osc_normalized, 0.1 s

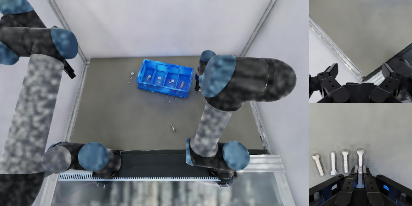R 470 -236 33, 0 0 -100, -91 42 0, 7. L 314 409 415, 1 -2 -100, -64 -77 1, 85. Camera -150 12 967, 48 3 -88, 0 -100 -4

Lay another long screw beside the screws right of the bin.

[-0.001, 0.004, 0.006, 0.000, 0.000, 0.000, 1.00, 0.000, 0.000, 0.000, 0.000, 0.000, 0.000, -1.00]
